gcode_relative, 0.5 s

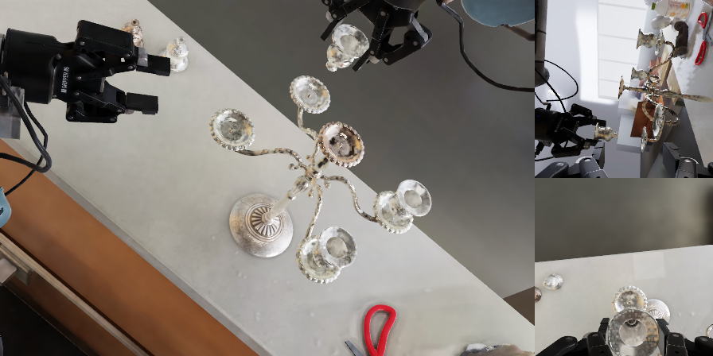R 536 -231 308, 0 0 -100, -53 -85 0, 50. L 432 -28 242, 22 -97 1, -13 -4 -99, 63. Camera 0 -1 847, 50 -25 -83, 15 -92 36

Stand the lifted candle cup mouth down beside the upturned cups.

T1 G91 G1 X0.0 Y0.0 Z0.0 A0.0 B0.0 C0.0 S9.8
T2 G91 G1 X-12.8 Y40.1 Z34.1 A-3.8 B-24.9 C11.1 S62.3
